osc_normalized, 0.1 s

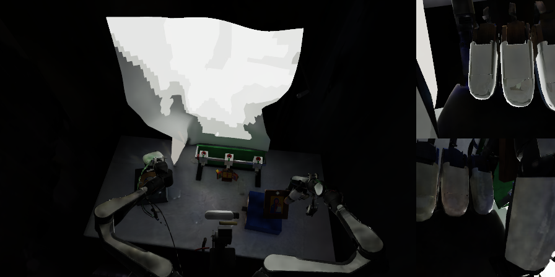R 320 -324 164, -10 88 -47, -74 24 62, 10, tips 44 90 66, 46 54 72, 26 76 7, 41 75 -7, 54 72 -21. L 503 272 123, 30 -41 -86, 81 58 0, 40, tips 45 -103 69, 44 -38 72, 25 -71 7, 30 -78 -17, 50 -69 -22. Camera -93 22 1288, 56 0 -83, -2 -100 -2

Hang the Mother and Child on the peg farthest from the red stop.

[0.034, 0.050, 0.036, -0.007, -0.120, 0.000, 1.00, 0.000, 0.000, 0.000, 0.000, 0.000, 0.000, 0.000, 0.000, 0.000, 0.000, 0.000, 0.000, 0.000, 0.000, 0.000, 0.000, 0.000, 0.000, 0.000, 0.000, 0.000, 0.05, 0.000, 0.000, 0.000, 0.000, 0.000, 0.000, 0.000, 0.000, 0.000, 0.000, 0.000, 0.000, 0.000, 0.000, 0.000]
